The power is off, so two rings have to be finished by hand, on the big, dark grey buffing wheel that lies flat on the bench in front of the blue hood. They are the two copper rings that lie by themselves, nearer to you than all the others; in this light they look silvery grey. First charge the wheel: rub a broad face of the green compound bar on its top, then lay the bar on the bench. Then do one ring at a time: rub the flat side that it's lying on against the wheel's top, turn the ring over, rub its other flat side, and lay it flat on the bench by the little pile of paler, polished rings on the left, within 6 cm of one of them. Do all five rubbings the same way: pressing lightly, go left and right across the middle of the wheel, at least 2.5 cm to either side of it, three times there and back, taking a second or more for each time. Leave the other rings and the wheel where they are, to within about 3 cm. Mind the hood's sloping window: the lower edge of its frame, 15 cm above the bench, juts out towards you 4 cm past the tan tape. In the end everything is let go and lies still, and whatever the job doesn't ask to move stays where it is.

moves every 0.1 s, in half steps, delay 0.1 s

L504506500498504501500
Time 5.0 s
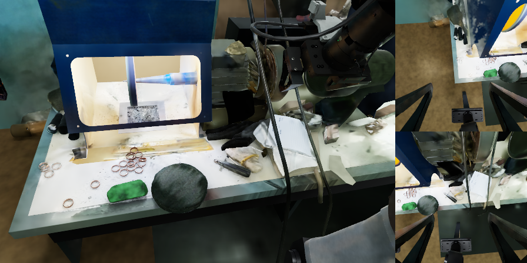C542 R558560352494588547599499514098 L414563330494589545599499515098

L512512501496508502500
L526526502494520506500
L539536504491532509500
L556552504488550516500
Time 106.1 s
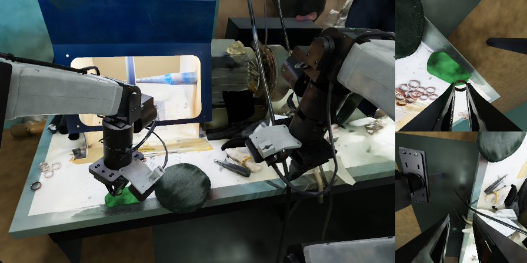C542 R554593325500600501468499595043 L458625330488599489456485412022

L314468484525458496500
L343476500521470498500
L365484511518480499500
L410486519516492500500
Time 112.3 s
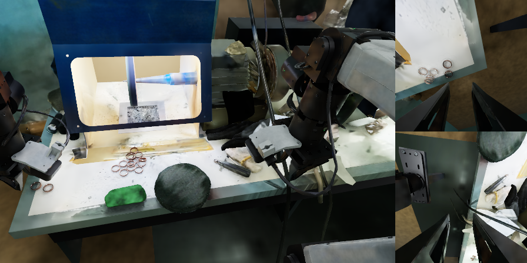C542 R554593325500600501468499595043 L412620331495600495486495401039

L495474512510502502500
L497482506505502502500
L499494503
hold
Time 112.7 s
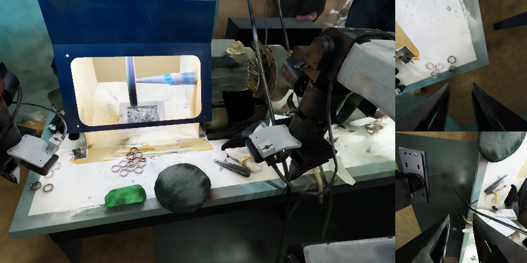C542 R554593325500600501468499595043 L411616333494600500485499401039

hold
hold
hold
hold
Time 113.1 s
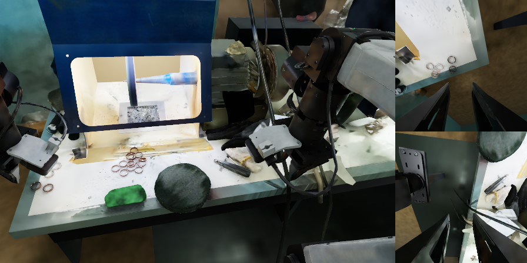C542 R554593325500600501468499595043 L411616333494600500484499401039

hold
hold
hold
hold
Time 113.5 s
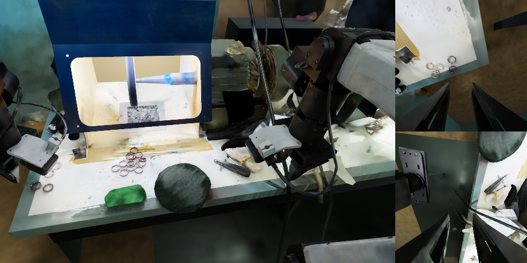C542 R554593325500600501468499595043 L411616333494600500484499401039

hold
hold
hold
hold
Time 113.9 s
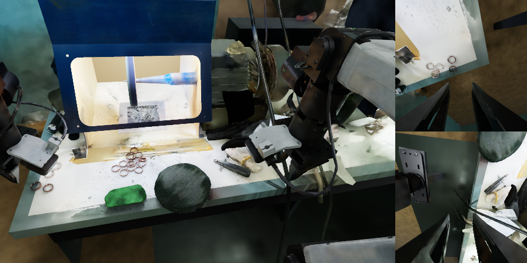C542 R554593325500600501468499595043 L411616333494600500484499401039

done
